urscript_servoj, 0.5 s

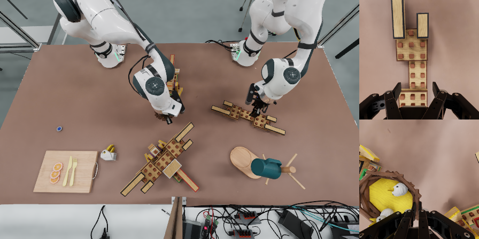R joints 45 36 -6 -87 7 123 -76, 527 -57 144, -3 3 -100, 92 39 -2, 10. L joints -52 8 42 -144 -10 150 111, 461 468 92, 0 0 -100, -93 38 0, 73. Camera 827 28 939, -34 -2 -94, 0 100 -2
servoj([0.7941, 0.6317, -0.1059, -1.5146, 0.1220, 2.1479, -1.3274]) # right
rq_move(226) # right
servoj([-0.8992, 0.1396, 0.7354, -2.5181, -0.1777, 2.6259, 1.9449]) # left
rq_move(47) # left

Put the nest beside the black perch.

servoj([0.8335, 0.6900, -0.1093, -1.4930, 0.0828, 2.1891, -1.3222]) # right
rq_move(255) # right
rq_move(46) # left
